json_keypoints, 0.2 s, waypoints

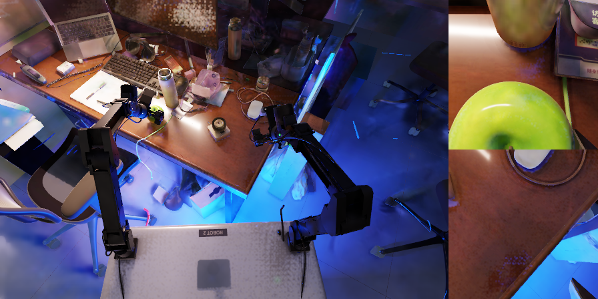R 362 -224 142, 60 13 -79, 23 -97 1, 87. L 564 256 45, 53 -30 -79, -49 -87 1, 87. Camera -177 -33 886, 54 -2 -84, -4 -100 0
{"right": {"points": [290.3, -240.3, 237.5, 349.4, -172.1, 141.9, 374.2, -276.5, 143.0]}, "left": {"points": [500.4, 292.4, 140.2, 538.2, 209.5, 45.6, 590.0, 302.8, 44.7]}}

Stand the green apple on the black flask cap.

{"right": {"points": [291.1, -239.6, 235.1, 349.2, -171.1, 139.1, 374.6, -275.5, 140.0]}, "left": {"points": [501.4, 292.3, 140.0, 539.9, 209.3, 45.6, 591.5, 303.4, 44.9]}}
